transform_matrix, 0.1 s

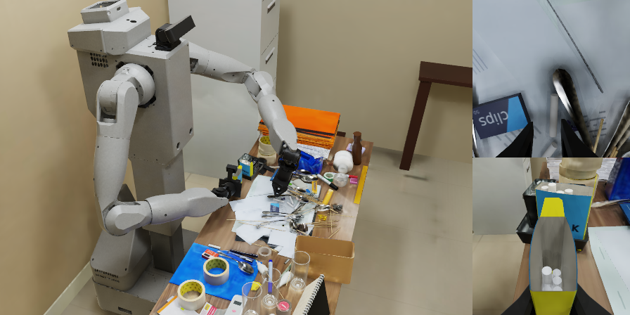R 320 114 39, 0 96 -29, 100 0 0, 25. L 519 80 56, -22 -1 -97, 2 100 -1, 24. Camera 890 -1451 1310, -28 78 -56, 94 34 0
right matrix: -0.002 1.000 -0.002 0.320 0.291 0.002 0.957 0.114 0.957 0.001 -0.291 0.039; gripper: 0.025
left matrix: -0.974 0.019 -0.224 0.519 0.022 1.000 -0.010 0.080 0.223 -0.015 -0.975 0.056; gripper: 0.024

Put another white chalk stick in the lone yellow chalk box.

right matrix: -0.002 1.000 -0.001 0.321 0.291 0.002 0.957 0.114 0.957 0.001 -0.291 0.039; gripper: 0.022
left matrix: -0.975 0.032 -0.222 0.519 0.033 0.999 -0.001 0.082 0.222 -0.008 -0.975 0.046; gripper: 0.023
